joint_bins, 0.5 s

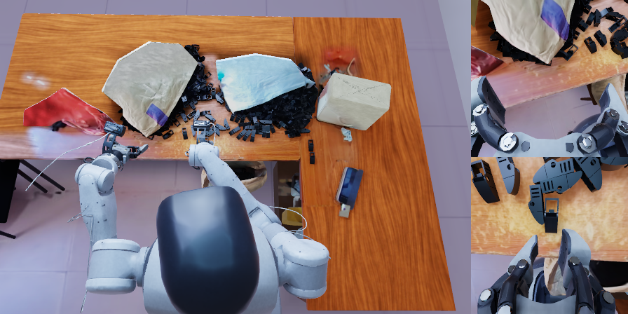R joints -65 -102 51 -71 -89 42 74, 477 70 42, 46 7 -89, 1 -100 -7, 27. L joints 100 -73 -108 -117 55 -22 -62, 450 336 185, 76 -24 -60, -27 -96 4, 126. Camera 25 -49 1323, 30 -1 -95, 1 -100 1

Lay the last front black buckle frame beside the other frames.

130 125 134 146 137 122 113 52 128 128 128 128 128 128 128 255
